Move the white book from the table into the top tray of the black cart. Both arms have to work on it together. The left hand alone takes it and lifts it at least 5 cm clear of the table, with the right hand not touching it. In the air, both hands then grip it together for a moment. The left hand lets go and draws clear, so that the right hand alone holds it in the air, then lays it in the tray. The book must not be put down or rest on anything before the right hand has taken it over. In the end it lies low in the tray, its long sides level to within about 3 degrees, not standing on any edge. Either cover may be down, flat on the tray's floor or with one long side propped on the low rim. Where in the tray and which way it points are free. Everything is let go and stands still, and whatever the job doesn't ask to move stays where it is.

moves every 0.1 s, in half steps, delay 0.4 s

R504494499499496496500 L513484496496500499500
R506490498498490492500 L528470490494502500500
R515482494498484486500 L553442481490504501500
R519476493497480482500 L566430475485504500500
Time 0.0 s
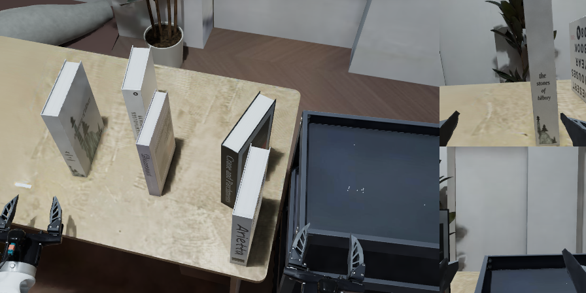C557 R554712341524486596597500476078e575722207 L394741373502500600599511498078e424711240

R525470491496476476500 L584412475485506500500
R524466489495474474500 L590412471483506498500
R528462490496472472500 L598410471484508500500
R526462491496470472500 L598414473484508500500
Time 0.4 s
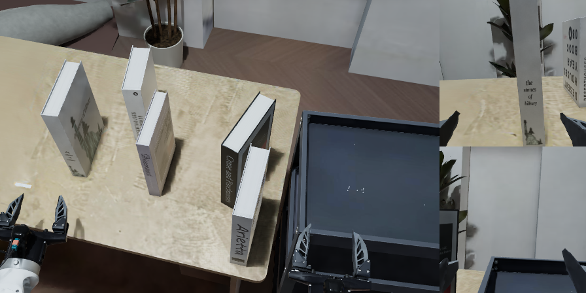C557 R554710340516486598599495483078e580721206 L399736371502507600599510497078e423711234

R528464490496472472500 L603420474482508501500
R526464491496472472500 L605422473482506501500
R526464491496472472500 L610426476484508500500
R527462493496472472500 L617430480484508500500
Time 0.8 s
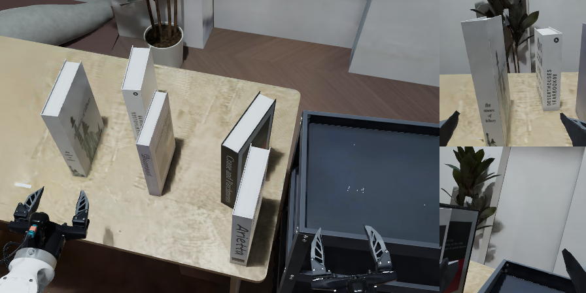C557 R558703338491490599597476507078e599711202 L419718365506522597599509491078e422707224

R525464493496472472500 L619442481482508501500
R527464493496472472500 L626444484484508500500e453472594
R529466492496472472500 L626456484480508501500
R529464492496472472500 L633470480472508506500e439430648
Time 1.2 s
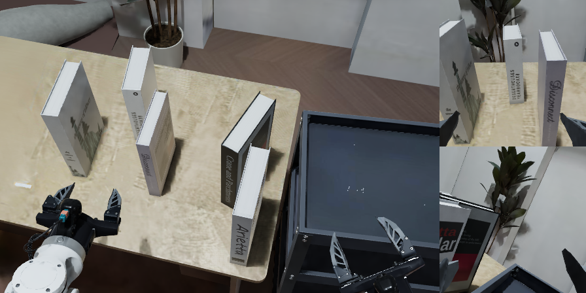C557 R562697336468497595587460528078e615697201 L440705359510538592599507487078e421707227

R529464494496472472500 L649476475469510509500e471426678
R529464494496472472500 L656480471465510510500e495414701
R529464494497474474500 L658486471464510512500e496358711
R529462494497474474500 L646492474465508516500e505304704
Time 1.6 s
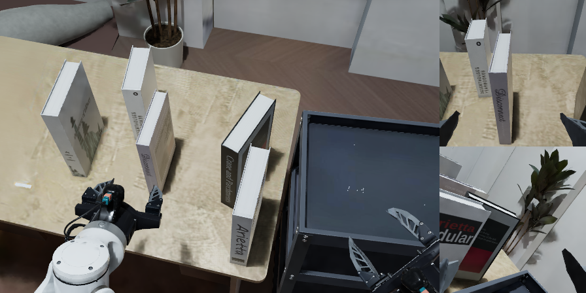C557 R565690334448508585570446548078e624684203 L461697356514549586599502483078e417705245

R526466495496476478500 L623498480467502517500e525286672
R522468498497480482500 L610504484467498517500e553300645
R515478500499486488500 L583502493473494516500e562338610
R511482501500490492500 L564498499479494514500e561378578
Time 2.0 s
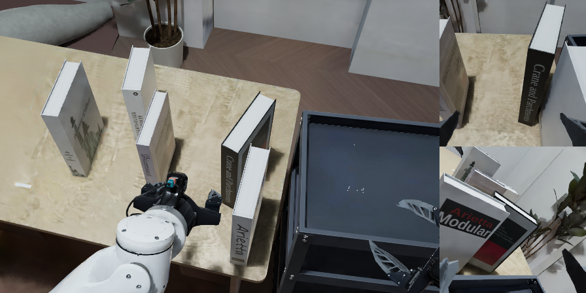C557 R569685332435521573549438561078e628676206 L487694353520562576597497476078e415694271

R504492499499494496500 L533492505492498508500e538436539
R502496501 L510494506
hold
hold
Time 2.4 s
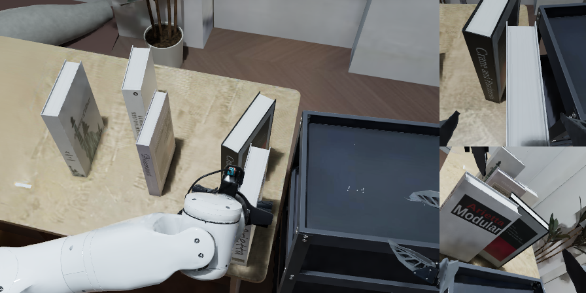C557 R574679330428533561529434569078e629675213 L510695349518577561596498474078e422666296

hold
L502512506
L503526512
L504546515
L505558517e501494502
L504560515e502490501
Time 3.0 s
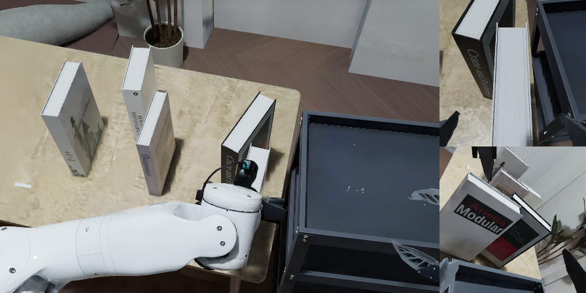C557 R574678330428534560527434570078e629675214 L512694349516579560597500474078e426659301

L499552519
L500540515501498502460
L502532508500498500460
L503514503500500500460
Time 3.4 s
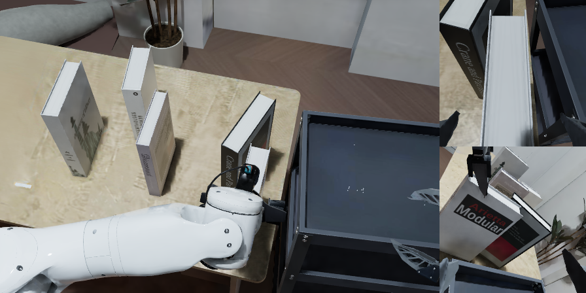C557 R574678330428534560527434570078e629675214 L514703352517579559596499473078e426660301

L500506500498500501460e501490502
L500502500500500500460e501488502
L498502501500500500460
L498502499500500500461
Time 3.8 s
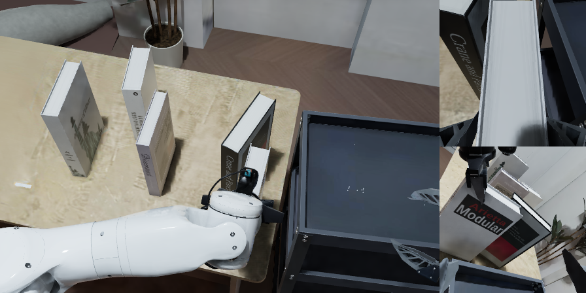C557 R574678330428534560527434570078e629675214 L514710355516578560597500474043e427661301

hold
hold
L499480496
L500456494
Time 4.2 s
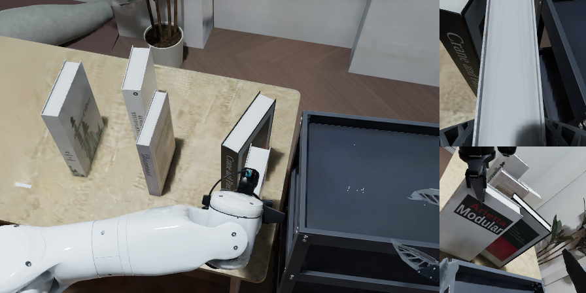C557 R574678330428534560527434570078e629675214 L514710355516578560597500474040e427660301

L506414490506508498490
L509386487510514497490
L510370483516522498490
L511364478520530497490e469444478
L512388476524538496490e455458465
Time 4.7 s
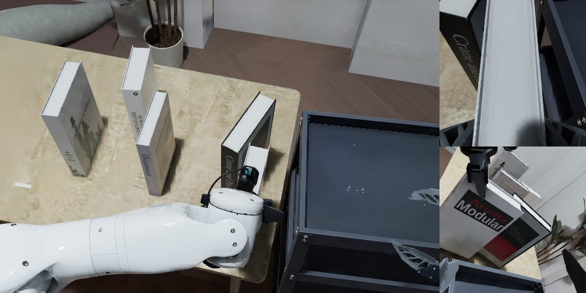C557 R574678330428534560527434570078e629675214 L514705354516579559596501473040e426657301

L509414479528542496490
L504450478526544497490
L503466482526542497490
L502484485524542497490
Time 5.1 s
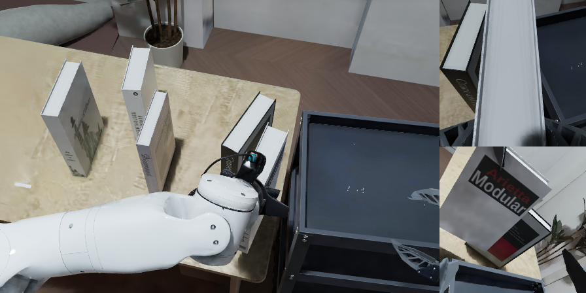C557 R574678330428534560527434570078e629675214 L516684350526574562591502459040e423650299

L504488486526544497490
L504496493524542497490
L505500495524542497490
L506500500524542496490
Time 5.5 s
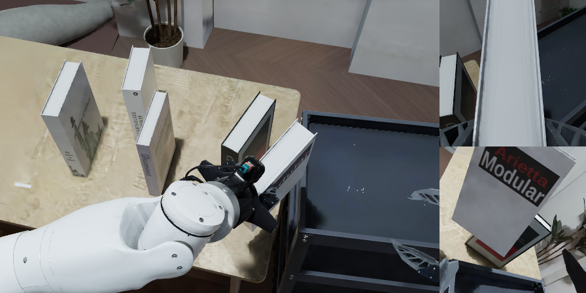C557 R574678330428534560527434570078e629675214 L519672345551560562570512430040e411650288

L505504505522540498490
L508504506524540497490
L510504507524542497490
L509508510524542497490
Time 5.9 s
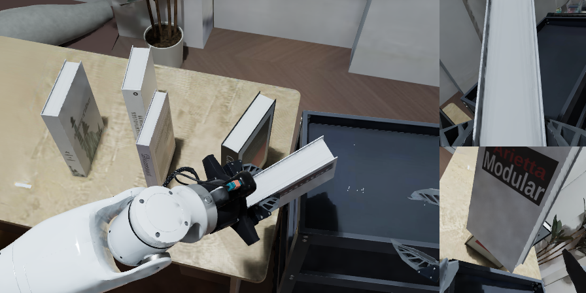C557 R574678330428534560527434570078e629675214 L522671342570549552546525415040e404652280

L513508511524542497490
L515508508524544497490
L517508510524544497490
L516508512522540496490
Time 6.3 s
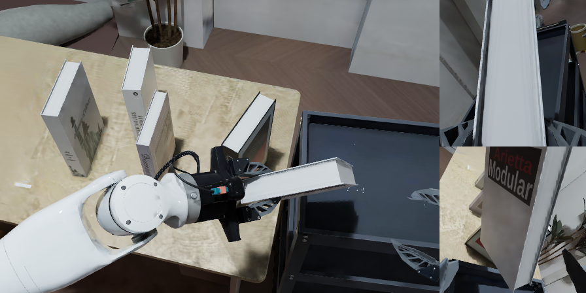C557 R574678330428534560527434570078e629675214 L524672342586538532515542411040e403653278

L516508512520538497490
L513504511516528498490e535520538
L513502509512520497490e528520527
L509494504507510496490
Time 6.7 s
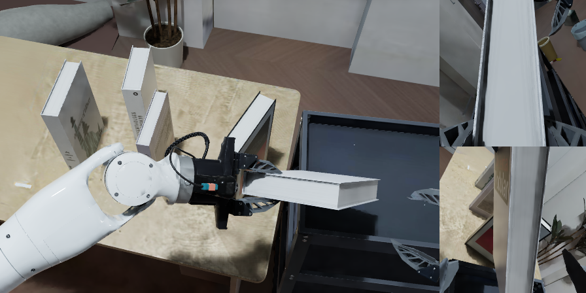C557 R574678330428534560527434570078e629675214 L527674343594533509487558419040e407655284

L505494503
L504490501
L504492501
L504492501
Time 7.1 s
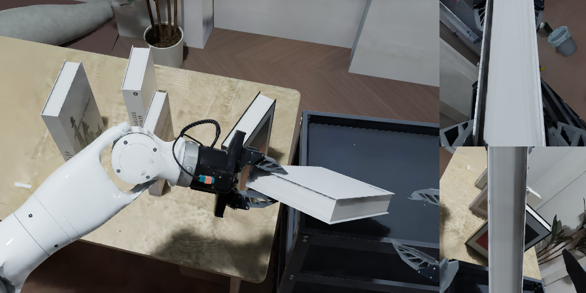C557 R574678330428534560527434570078e629675214 L528677345594532494473565429040e413658290

L504490501
L502494499
L500496500
hold
hold
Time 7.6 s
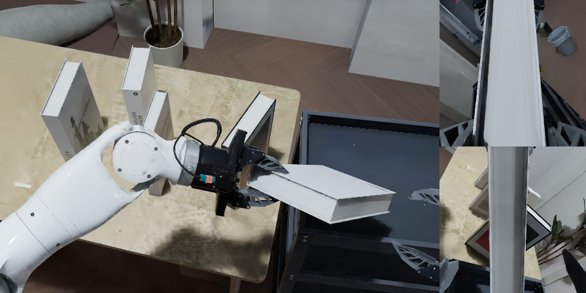C557 R574678330428534560527434570078e629675214 L529677345595532494473566430040e414658291

R488506510
R478514519
R461522532
R451526541
R445524540
R449522539
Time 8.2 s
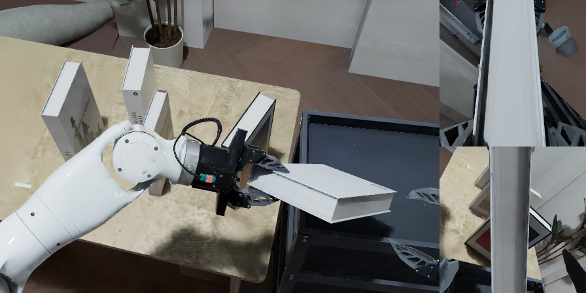C557 R573679331428534560527434570078e628676216 L529676345595532494474566430040e414658291

R462514529501498502460
R472510520500498500460
R489504511500500500460
R495500504500500500460
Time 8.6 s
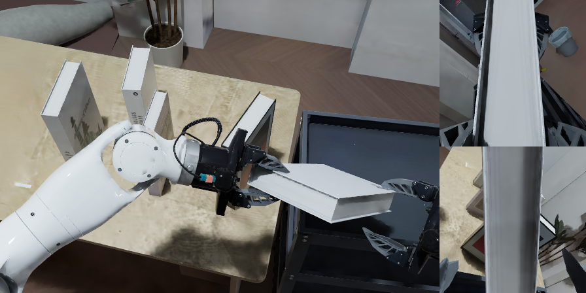C557 R565684338428534560527434570078e626682223 L529676345595532494474566430040e414658291

R498500501500500500461
R498500501500500500461
R498502501500500500461
hold
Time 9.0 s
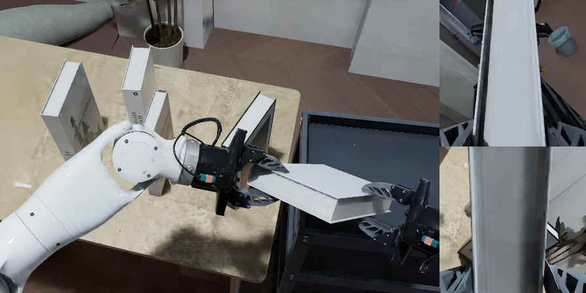C557 R559686343427534560526434570040e623685229 L529676345595532494474566430040e414658291

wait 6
L502500499500500500538
L500498500500500500538
L498500499498502501532
R502494501 L495506497499502502513
R502494501 L476498503
R502494501 L455492504
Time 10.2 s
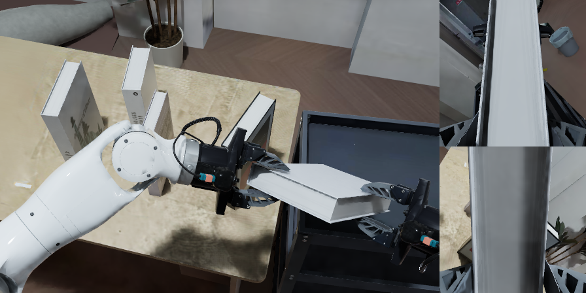C557 R559686343427534560526434570040e623685229 L529676345595531495474566430045e414658291

R516496512501506496490 L422482509501494502500
R529498521503512489490 L397476512501490502500
R546502537505518480490 L380474510501484502500
R554506545506522476490 L374476508501480502500
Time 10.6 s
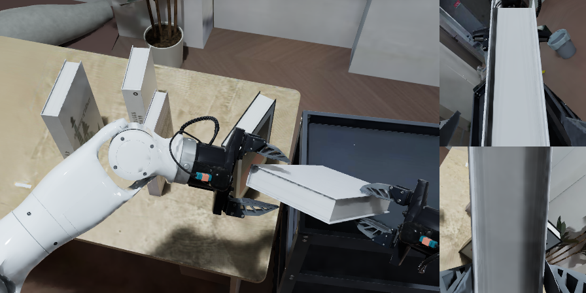C557 R559687343427535559526434570040e623685229 L526674345595531493473566430077e412658289

R566510557507528471490 L376480503501476502500
R573518561507530465490 L383484504499472502500
R574528565507530465490 L411492500499476502500
R570536566507530465490 L436498501501480502500
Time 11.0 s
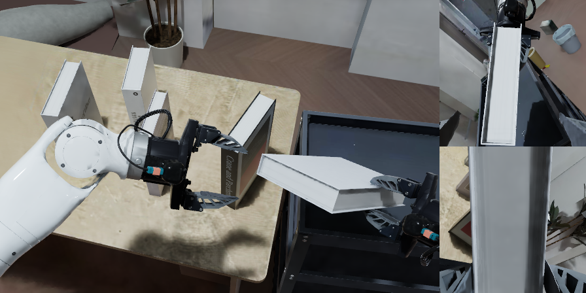C557 R566687348438540567526429566040e623683230 L506669346595531500478566428077e404655279

R568554566507530465490 L468502498498490501500
R564562567507530467490 L485508500
R555582564507526471490 L496510499
R546592560505522474490 L496508499
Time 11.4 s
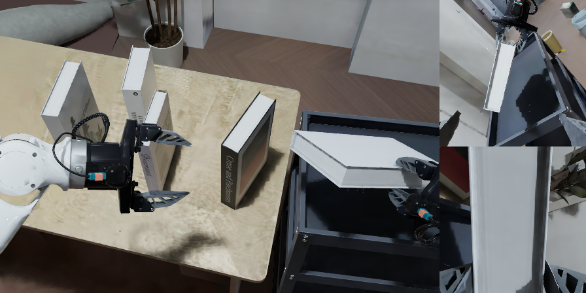C557 R582691361466549580521420557040e623681235 L486665347594531516490567426077e397651264

R536604548502520479490 L496508501
R526606543502516483490 L496508501
R515596531501510487490 L498506501
R508582523500508492490
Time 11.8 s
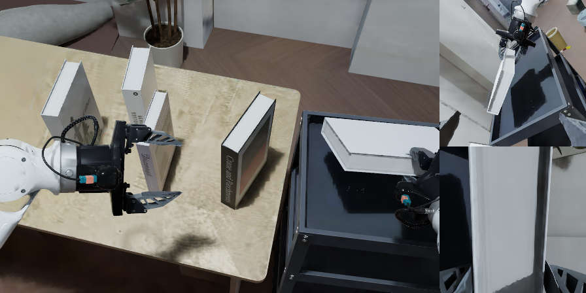C557 R594702374492548587513414549040e620683241 L484664346593531518492567426077e396651261

R504556513498504494490
R500540508
R502518506
R501508502
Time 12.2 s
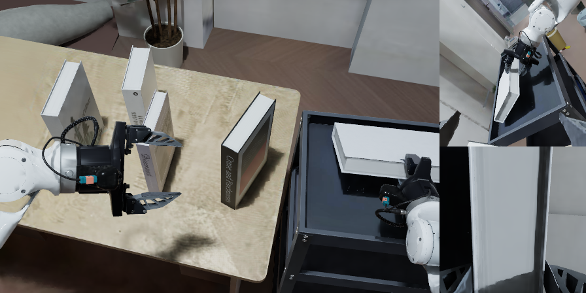C557 R601723383510546588507411545040e612690247 L484665346593531518492566425077e396651261

hold
hold
R499506498496502499539
R499512496490502501539
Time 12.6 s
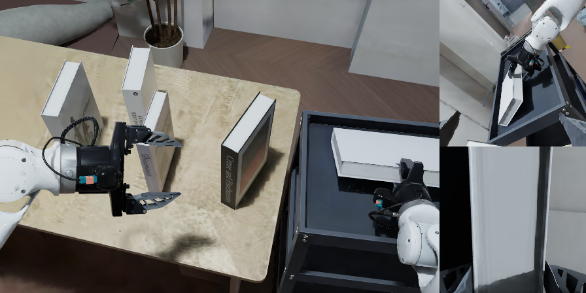C557 R602730385512546588506411546040e609692249 L484665346593532518492566425077e395651261

R498518494484500502533
R500522492480500501513
R499524490476500503500
R499526490476500503500
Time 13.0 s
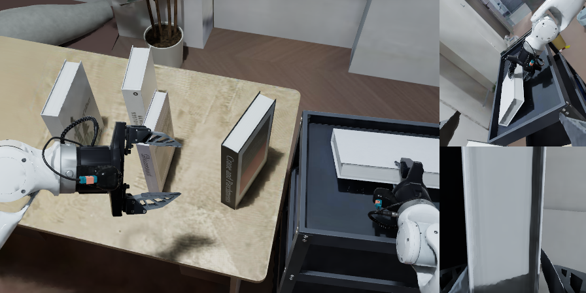C557 R602730385512547587506412547045e609692250 L484665346593532518492566425077e395651261

R499526490476500503500
R498528486476500504500
R499522488480500503500
R499520488484500500500
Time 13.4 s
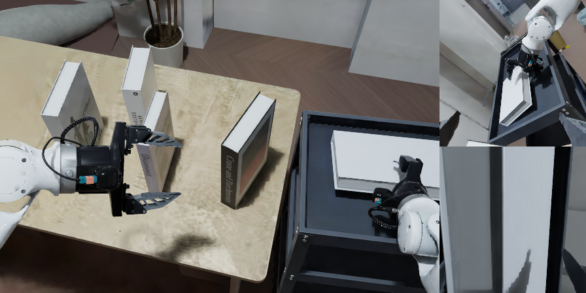C557 R601736383511561578508421561077e608689253 L484665346593532518492566425077e395651261

R497498482492500500500
R496476476
R497448468502500499500
R498432457504500499500
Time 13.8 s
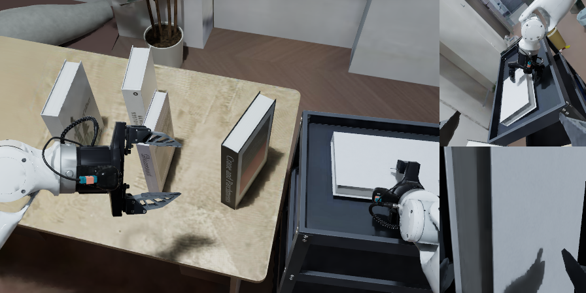C557 R601741380510573568510431572077e607686257 L484665346593532518492566425077e395651261

R498412457510500499500
R498402457512500499500
R499408461512500499500
R500414469512500499500
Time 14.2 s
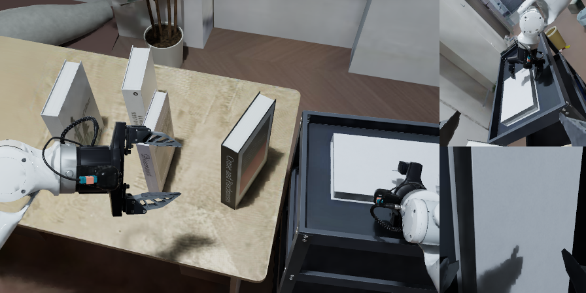C557 R600733375510573567509432573077e611684254 L484665346593532518492566425077e395651261

R502436477508500498500
R502454485506500498500
R502480491
R503494495
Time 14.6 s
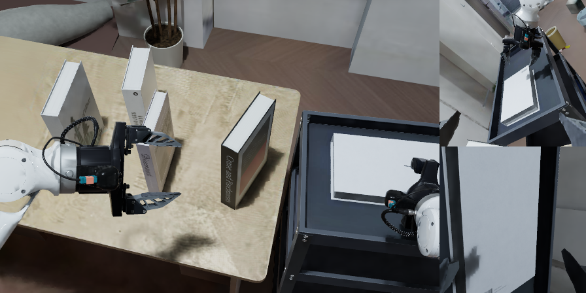C557 R599714367510567573509426567077e619680246 L484665346593532518492566425077e395651261

R503502497
R503502497
hold
hold
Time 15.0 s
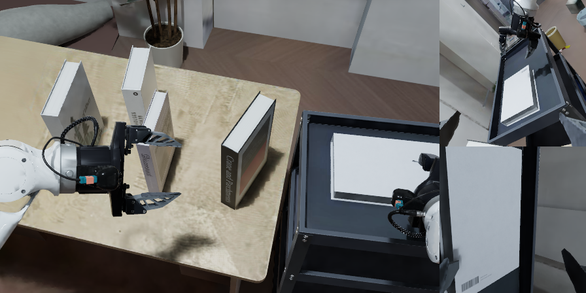C557 R599706365510564576508423564077e621678243 L484665346593532518492566425077e395651261

hold
hold
hold
hold
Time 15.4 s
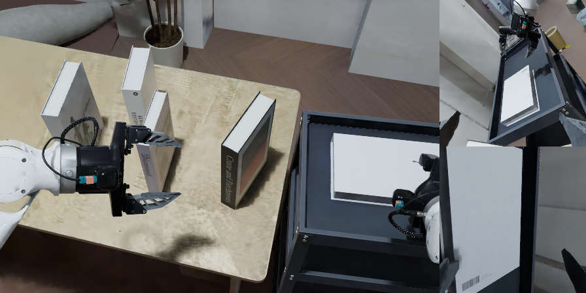C557 R599706365510564576508423564077e621678243 L484665346593532518492566425077e395651261

hold
hold
hold
hold
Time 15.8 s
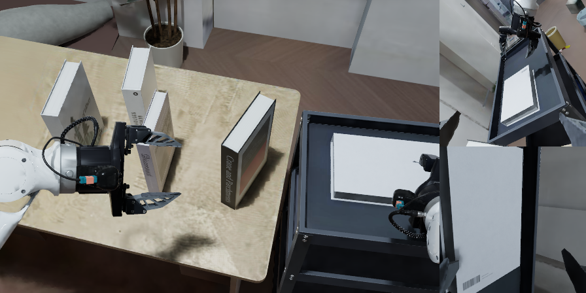C557 R599706365510564576508423564077e621678243 L484665346593532518492566425077e395651261

hold
hold
hold
hold
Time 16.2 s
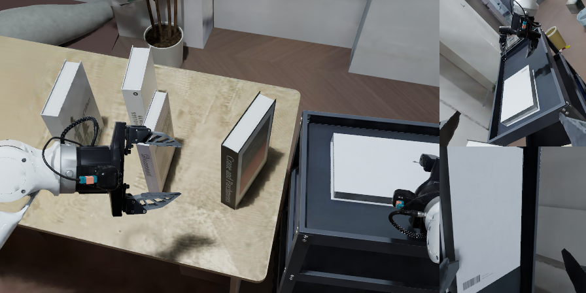C557 R599706365510564576508424564077e621678243 L484665346593532518492566425077e395651261

done
